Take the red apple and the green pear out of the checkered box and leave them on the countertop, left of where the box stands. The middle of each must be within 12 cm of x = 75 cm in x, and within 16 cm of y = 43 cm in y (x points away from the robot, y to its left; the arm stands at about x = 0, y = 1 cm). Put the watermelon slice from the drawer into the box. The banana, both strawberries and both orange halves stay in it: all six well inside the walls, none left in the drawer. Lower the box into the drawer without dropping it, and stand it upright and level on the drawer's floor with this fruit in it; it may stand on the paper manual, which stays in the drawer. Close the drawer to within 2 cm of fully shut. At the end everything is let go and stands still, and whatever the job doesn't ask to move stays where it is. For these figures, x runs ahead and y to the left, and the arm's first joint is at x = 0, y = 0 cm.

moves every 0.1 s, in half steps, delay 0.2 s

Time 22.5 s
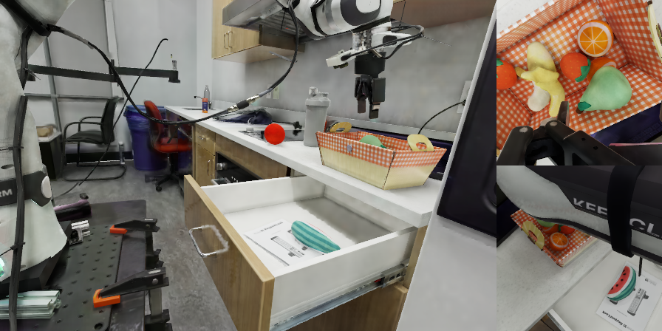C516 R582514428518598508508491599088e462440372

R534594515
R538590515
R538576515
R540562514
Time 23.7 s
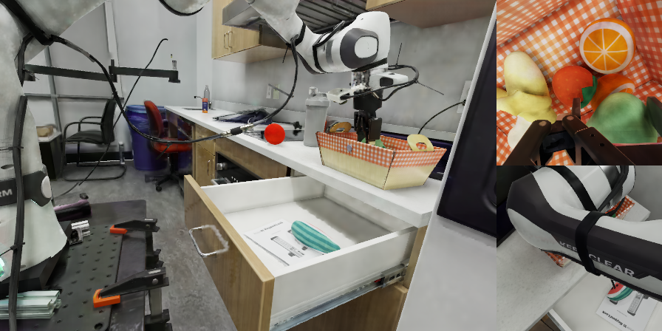C516 R585536429517598507508492599057e467450374

R521506509502500496460
R518504508502500496460
R511490507503500498460
R503476505502500499460
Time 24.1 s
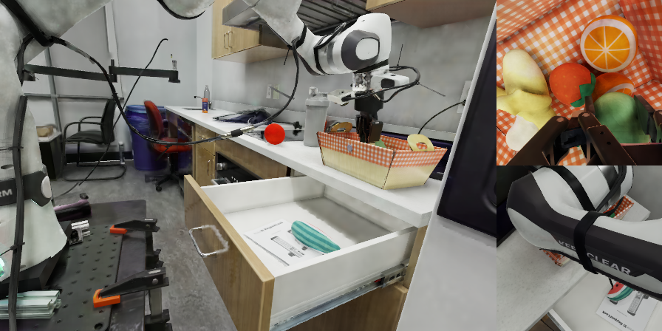C516 R587537429518598507508491599044e468452374

R491446500
R481416499
R472386500503508501490
R461362499504516502490
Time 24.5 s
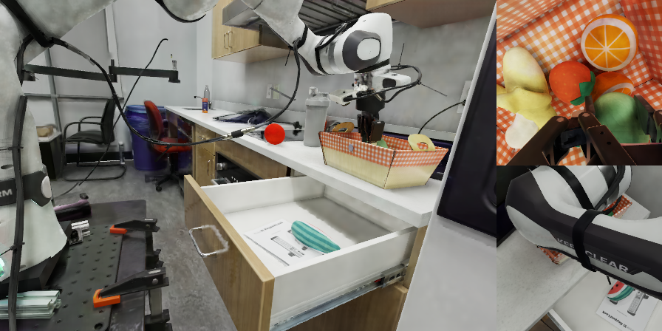C516 R589534430520598508508490599044e468451374

R452352504505526504490
R448354509505534504490
R455396505503528505490
R462436498500518504490
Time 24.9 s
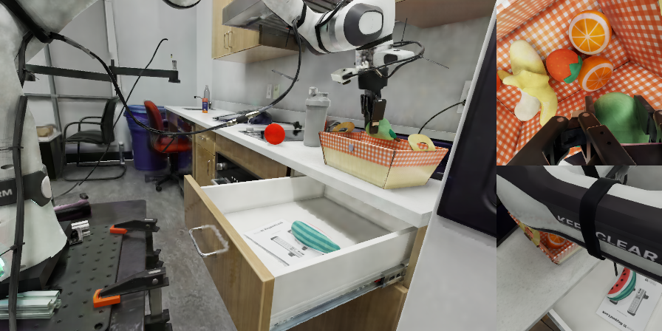C516 R587516432521597510518486597044e465446373

R471470493498510504490
R477486488498506504490
R477488488496504505490
R477488488496504505490
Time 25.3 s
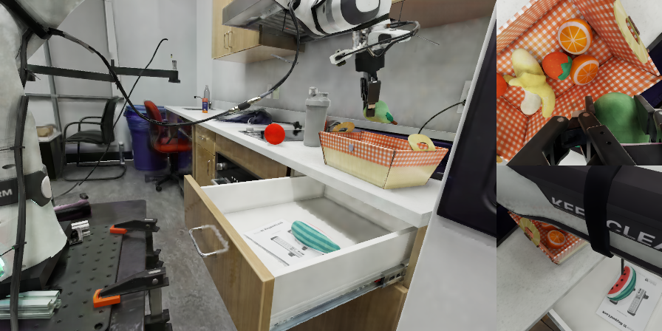C516 R585510433522597510523485596043e463442373

R479488491
R481486495
R485488494
R491494496
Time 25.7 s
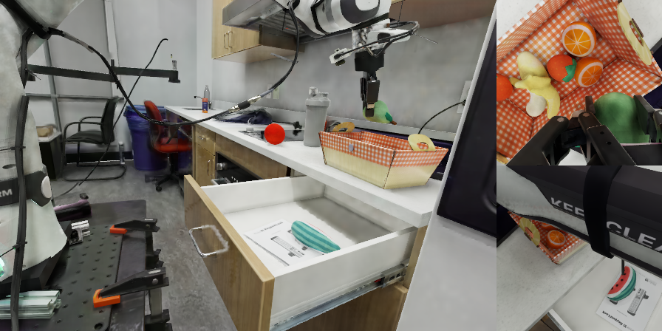C516 R584509432521598508525487596043e462442373

R495498496
hold
R502504499
R503504501
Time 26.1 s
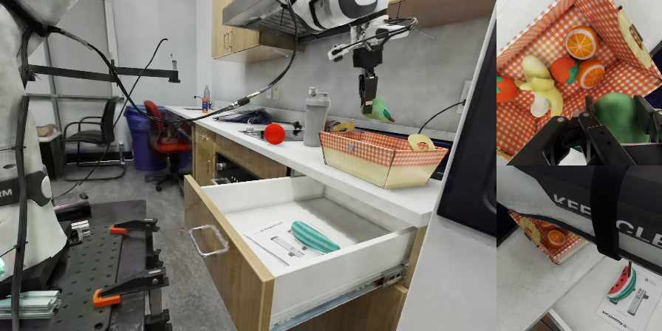C516 R582508431520598508526487596043e461440373

R504500502
R504500502
R506498503
R506498503
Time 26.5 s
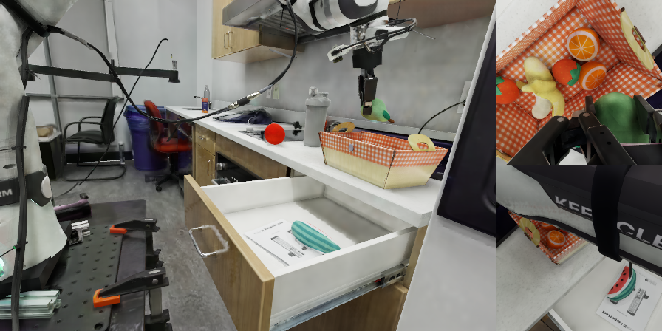C516 R582508431519598508526487596043e461440373

R506498503
R506498503
R506498503
R506498503
R506498503
R504500502
R504500502
R504502502
R504502502
R489502525502504499490
R471502546502510499490
R453502568503514498490
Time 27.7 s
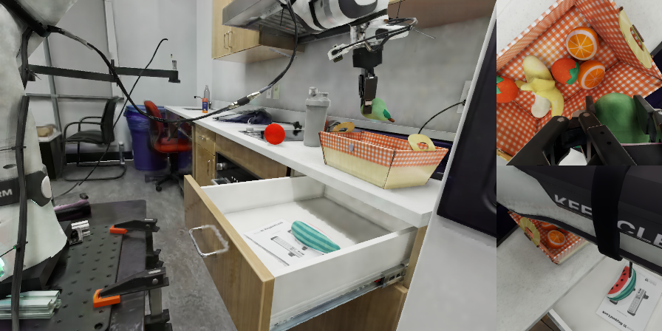C516 R582508432520598508526487596043e461440374

R443502578503518501490
R438502574503520501490
R452502545500516500490
R453500538500516500490
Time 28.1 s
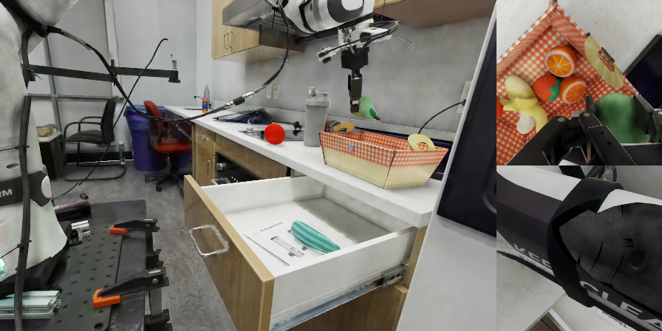C516 R575508445521597510532484593043e458440377

R451500539500518500490
R443498549500520500490
R449498536500516500490
R447498540500516500490
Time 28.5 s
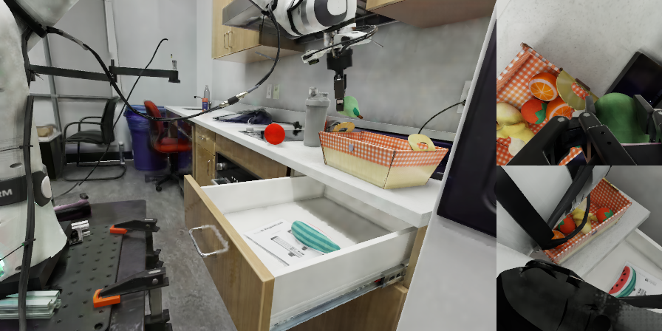C516 R569508455521597510539483591043e456440381

R448498541500518500490
R443496549500520500490
R452498534500516500490
R451498539500516500490
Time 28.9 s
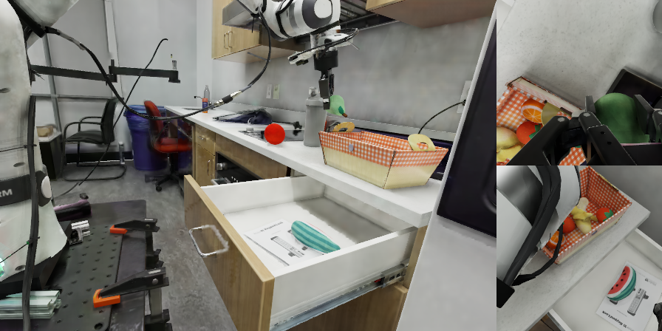C516 R562507465522597510545481587043e453439384

R450496542500518500490
R446496551500520500490
R457496538500516500490
R457502543500516500490
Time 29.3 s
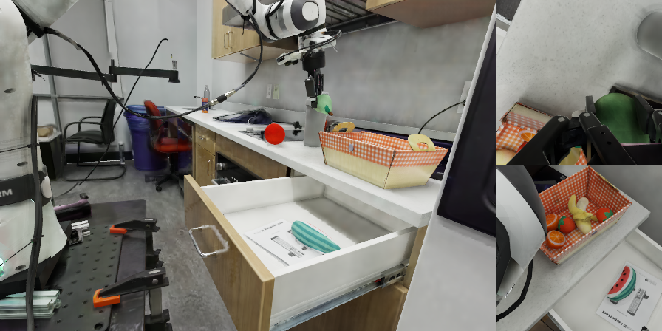C516 R555507474523597510551480583042e450439388

R458508547500520500490
R455514555500522500490
R467514544497518499490
R480542530497518499490
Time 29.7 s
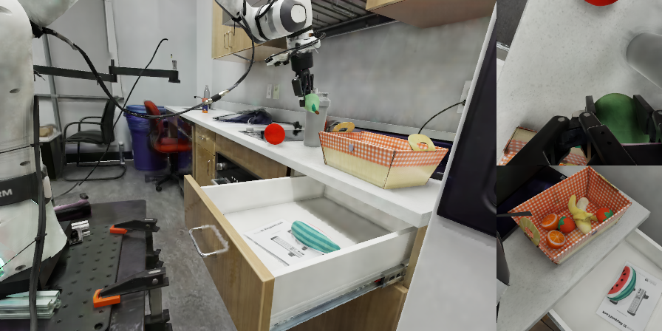C516 R548507482523597510556478580042e447440390

R490568515498518501490
R495588507498520501490
R502572503499516498490
R501578497499514498490
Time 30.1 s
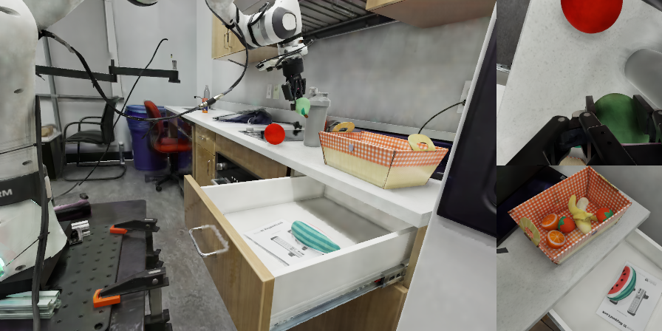C516 R543514488523597509563478574042e446443394

R502582492501512497490
R502588487502512499490
R500574484500512500490
R498568485500508500490
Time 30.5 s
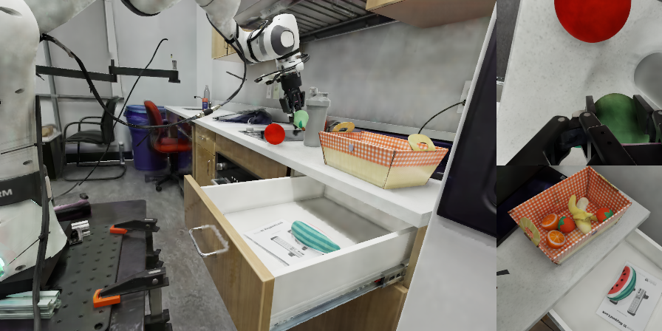C516 R543524489524597508567477571042e446446396

R496558489500506500490
R495552491
R495548491
R495542491
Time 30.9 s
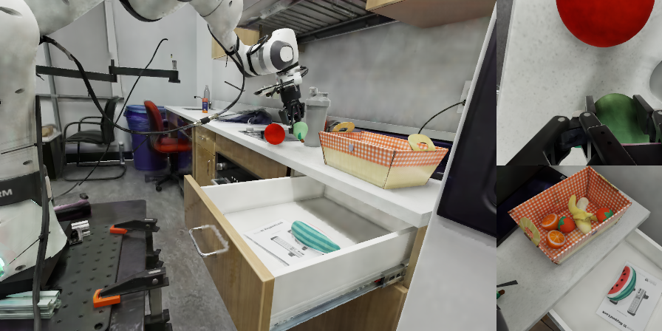C516 R544535488525597508569477569042e447449397

R495536491
R495530491
R495528491
R495526491
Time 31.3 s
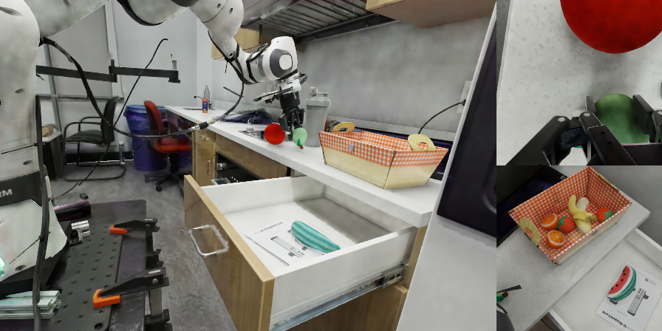C516 R544540488525597508569477569042e447450398

R495524491
R495522491498504501537
R495518491498504501537
R496514493500504500537
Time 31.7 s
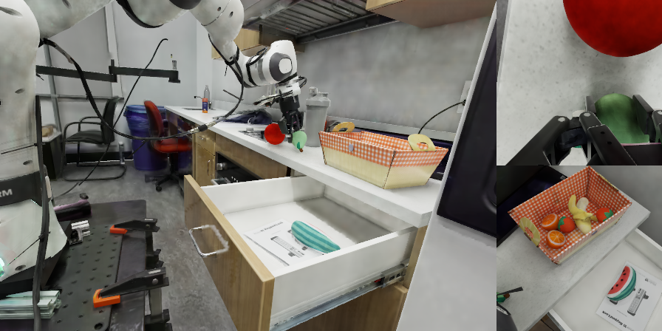C516 R544542488525597508569477569042e447451398

R496510493500504500530
R496508493500504500522
R495508491500504500513
R495508491498502501505
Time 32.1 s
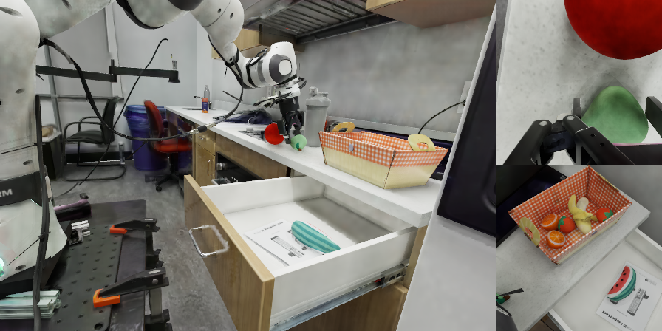C516 R544543488525597508569477569074e448451399

R496508493
R497504495
R498502497
hold
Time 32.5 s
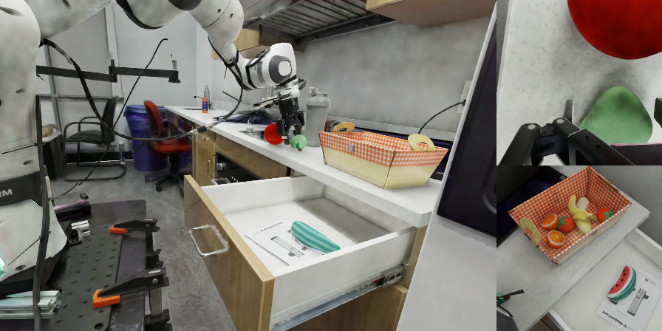C516 R543544488525597507569477568079e447451399

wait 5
R492474498
R486448496
R470408487
R454378476
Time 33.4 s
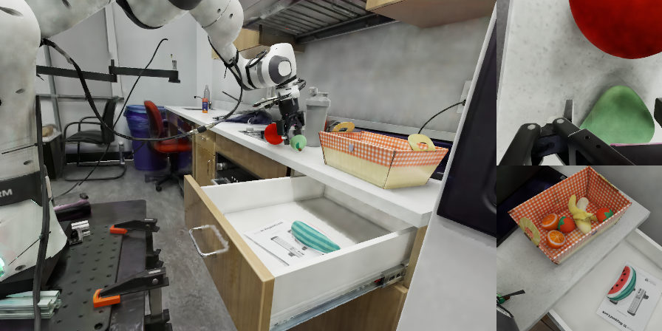C516 R543543488525596507569477568079e446449398

R428376446498502505509
R409384421497504506509
R405414402498504508506
R408438394495504507500
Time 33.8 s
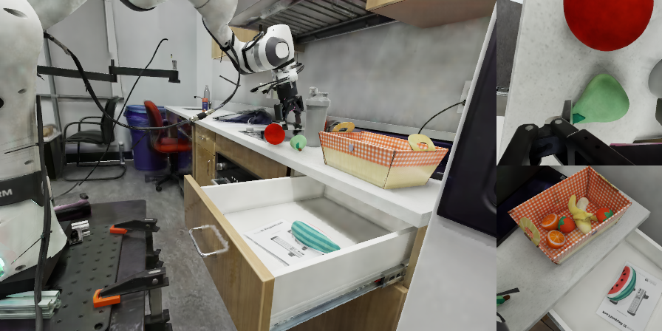C516 R538526486526596510570474567088e441439394

R415454394497502506500
R439472420
R454480418
R465484414499500498500
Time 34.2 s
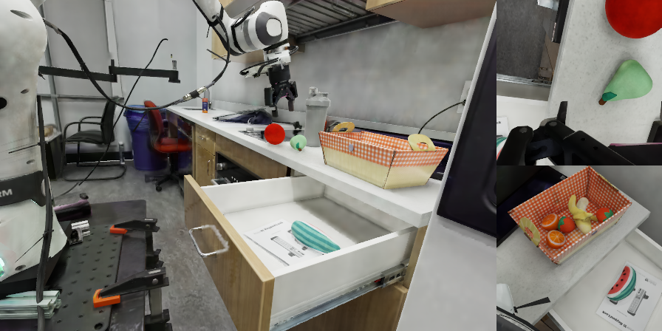C516 R527517474521597508572478566088e434425384

R471484404
R478484425
R486486423499498498500
R493490419
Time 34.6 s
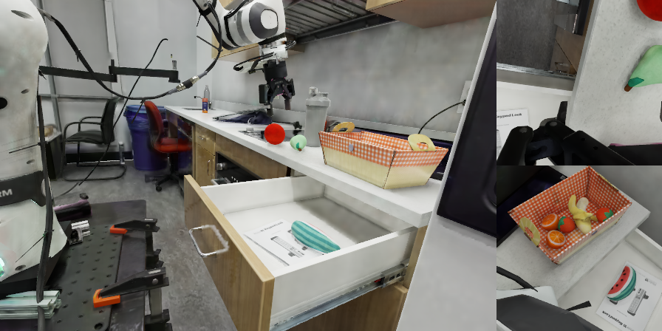C516 R523517462520598508574480564088e430418376

R503494408501498497500
R505494428
R508492424
R506492421501494497500
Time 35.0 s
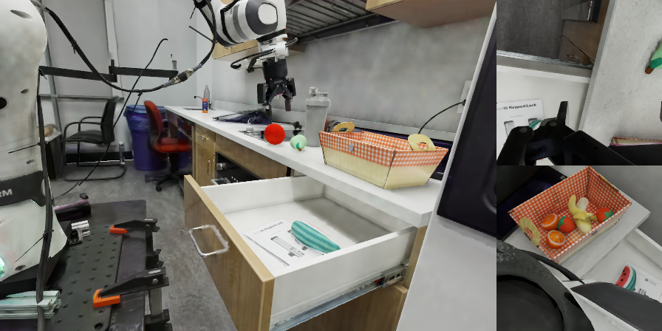C516 R523517450519598508576480562088e427414370

R509494410501494497500
R509490431501494497500
R508490429
R509492426501494497500
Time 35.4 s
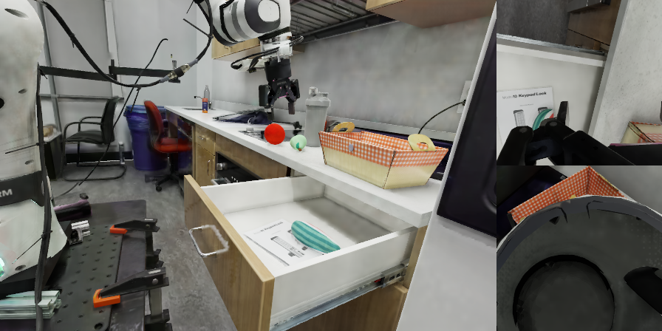C516 R523519438518598508576481562088e426411364

R510494416501496497500
R512492436
R513496433
R514502432503494498500
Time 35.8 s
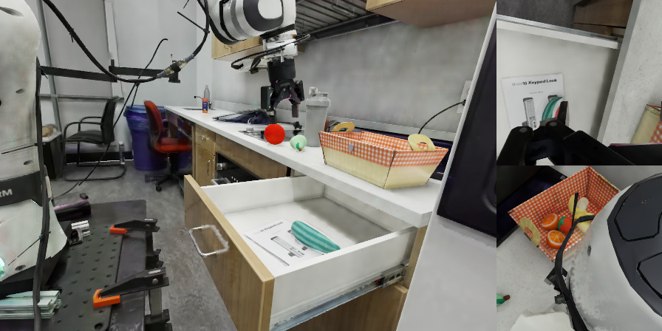C516 R524520427517598507577482561088e424409359

R516508419
R516502438
R518508439503496498500
R519514441
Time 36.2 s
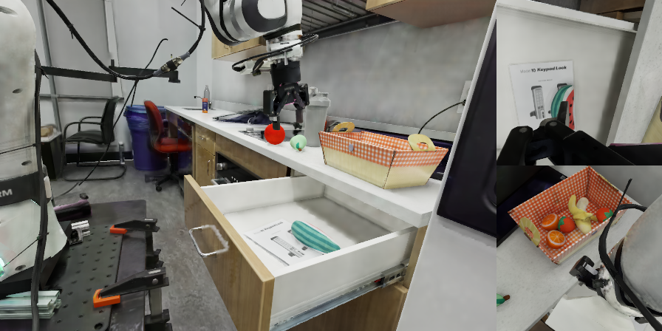C516 R525524415517598508577482561088e424408355

R523522432502498499500
R522514449
R524520449
R530528451503496498500
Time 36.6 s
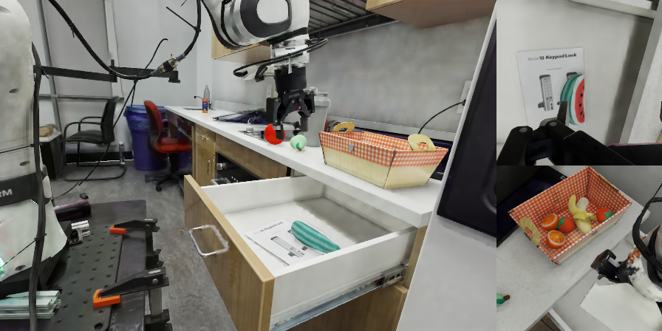C516 R526528405515599508579483559088e424408353

R534542442
R534532455
R539542455
R541548458501496497500
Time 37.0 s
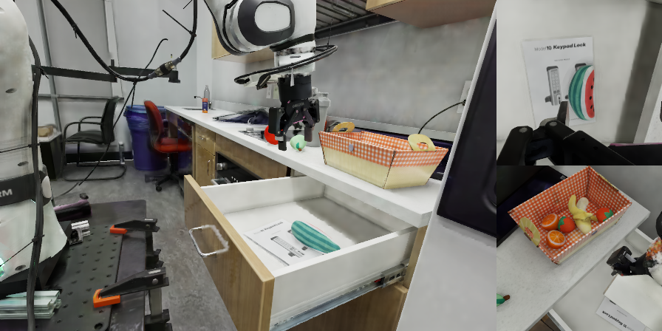C516 R528534397514599510579483558088e426408353

R542554456
R541546463
R540540468498496497500
R537534477
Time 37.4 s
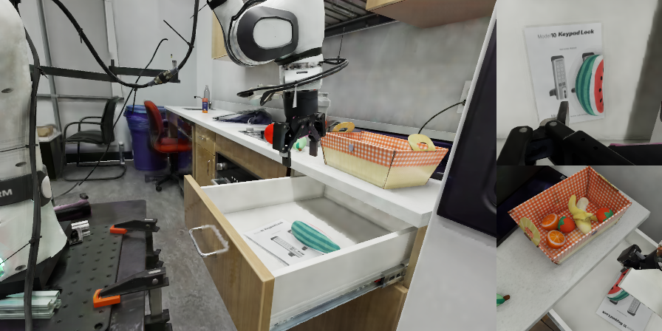C516 R530542389514599510580483557088e430410355

R536530482
R535526485
R534520490499494498500
R532516496501494497500
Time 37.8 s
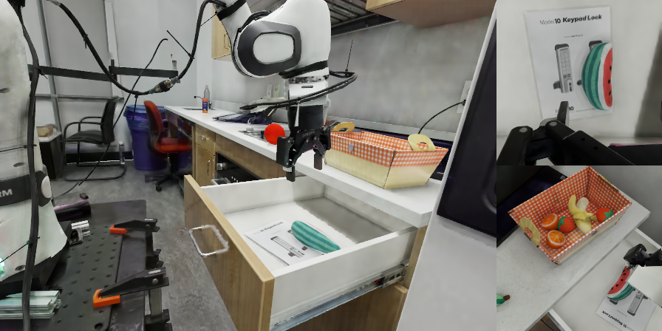C516 R531547385514599510581483557088e433412357

R534512499501494497500
R535510501501494497500
R535510501501494497500
R538510502501494497500
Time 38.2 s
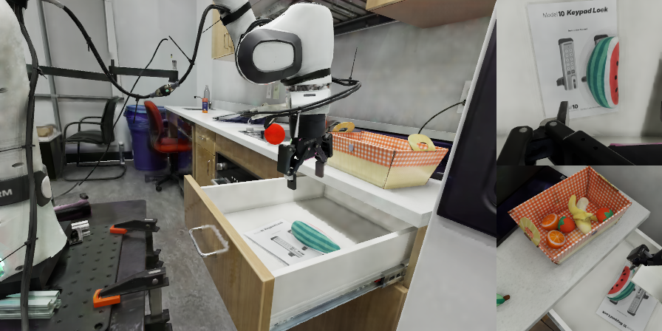C516 R532550382513599510581484557088e435413358

R537506504500494496500
R537502509500494496500
R535498513500494496500
R534496515501494497500
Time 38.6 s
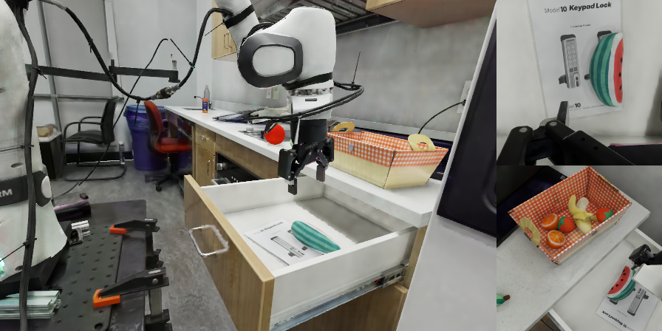C516 R532552380513599510581484556088e436413358

R533496514501494497500
R533496514501494497500
R528498509501494497500
R519500505
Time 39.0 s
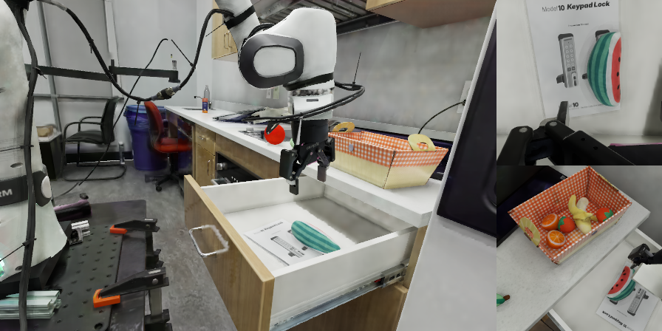C516 R533552381513599510581483557088e437414358

R508502502
hold
hold
R496498500
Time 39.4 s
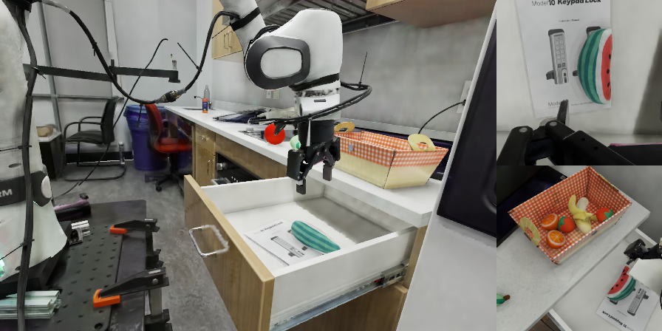C516 R537552382514598510579482559088e439415359

R496496500
R496496500
R496496500
R496496500
R496496500
R496496500
R496496500
R496496500
R496496500
R496496500
R497498499
hold
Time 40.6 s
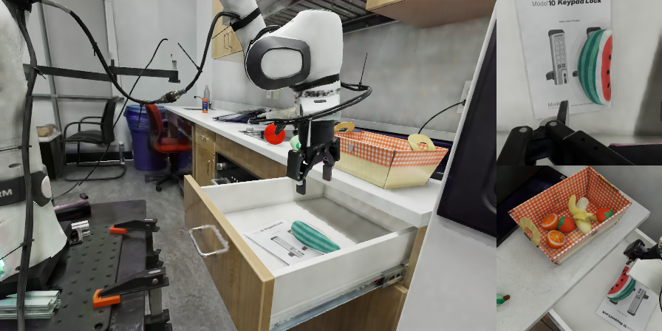C516 R537552382514598510579483559088e439415359

hold
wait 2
R500528500
R504556502
R509584504
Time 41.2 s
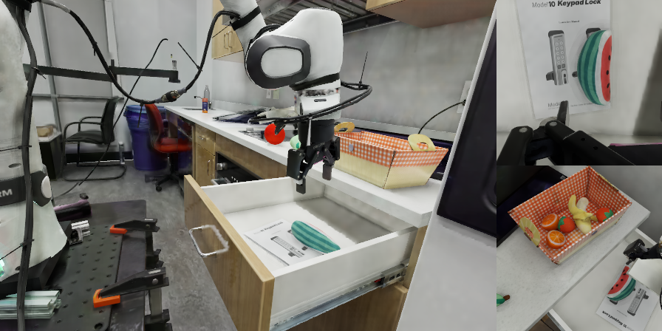C516 R536551382514598511579483559088e439415359

R519606505
R528618505
R536620507495498496500
R540620510497498495500
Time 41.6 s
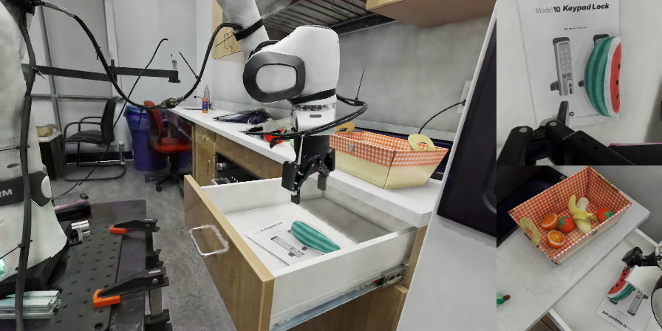C516 R534562383512599512580484558088e444419362

R540598510497500495500
R540590510
R540584510
R535574510
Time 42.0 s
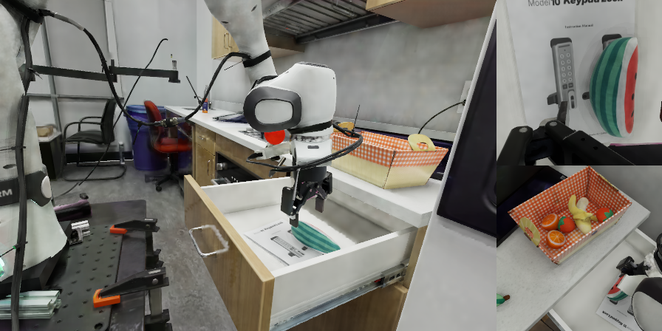C516 R536576384511599511580485559088e453427366

R533568506
R528554505499500494460
R525540504499500494460
R523528503500498496460
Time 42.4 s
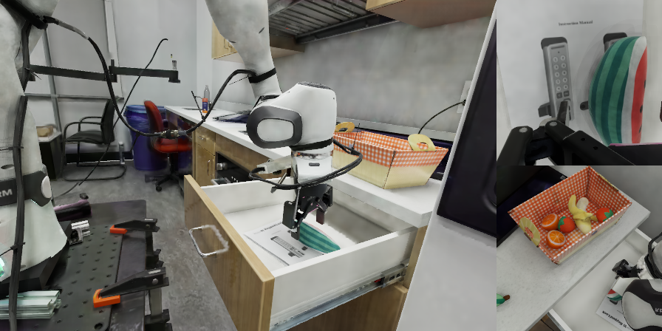C516 R538583385511599510580485558085e458432367

R521522504500498496460
R520518503500500496460
R517518502500500496460
R514520501500500496460
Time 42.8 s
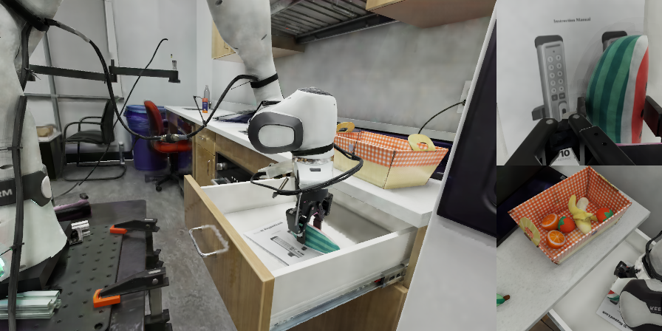C516 R539584385512599511579484559049e459434368

R514520501500500496460
R508502498498500497460
R502482495499500498460
R495440491
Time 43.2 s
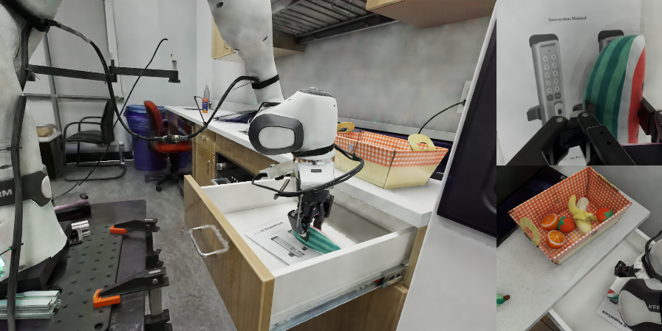C516 R540585385513598511579483559045e459434367

R488400486
R478360482498506501490
R460336482498510504490
R451368486498510505490
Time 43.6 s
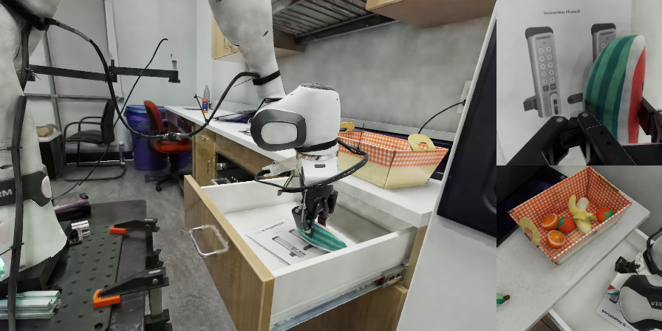C516 R543578384516598511579481558045e456430366

R444370495501512506490
R442370496499514507490
R456360511499518507490
R464350530498520505490
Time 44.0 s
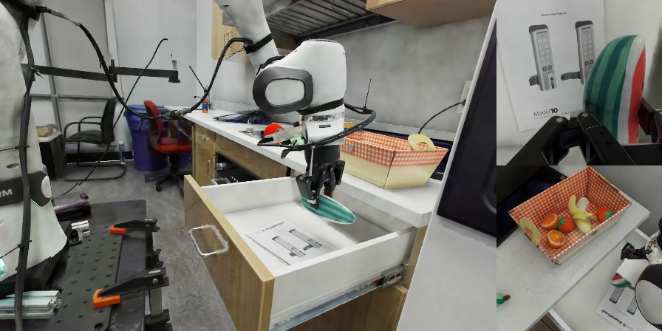C516 R542558384517598510581481555045e445420363

R475350549501520506490
R484358562501520506490
R498364565498520505490
R508368567498520504490
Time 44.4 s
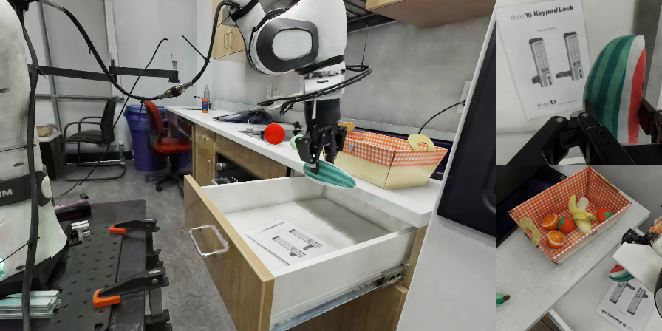C516 R542538391517598510586480548045e435413359

R505408541496516505490
R498446517496510505490
R492478493494508506490
R488492484493506504490
